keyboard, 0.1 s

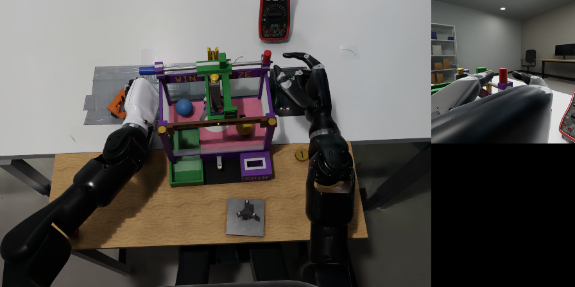R 108 643 450, -78 -28 56, 57 2 82, 27, tips -6 87 169, -6 138 177, -16 97 119, -34 98 119, -51 98 109. L -218 836 477, -55 66 52, 60 -12 79, 23, tips -14 94 169, -15 144 176, 1 103 122, 22 107 121, 38 110 118. Camera 872, -3 92 40, 100 3 0

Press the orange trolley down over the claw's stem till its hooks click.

R> d3 f7 s3 i1 q2 l3 z25 thumb 0 -4 1 index 0 5 1 L> r6 s1 x23
